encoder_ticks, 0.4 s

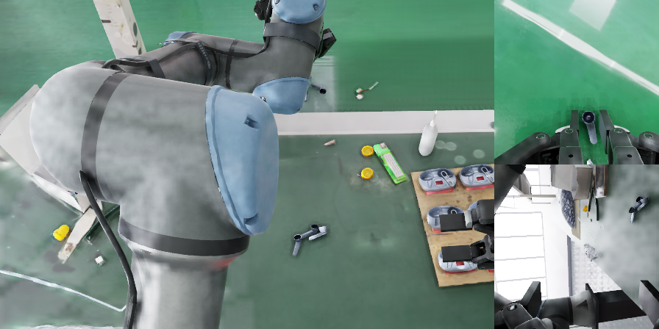R joints -89 -113 -146 0 168 11, 347 -169 151, 2 98 -20, -1 -20 -98, 87. L joints -103 -140 -78 -29 96 -42, 781 11 5, 40 0 -92, 45 -87 19, 21. Camera -1 2 879, 54 10 -84, 5 -100 -9
1038,765,390,2050,3959,2174,87,876,459,1156,1721,3135,1565,21

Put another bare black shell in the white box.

1038,765,390,2050,3959,2174,88,877,484,1160,1694,3134,1565,21
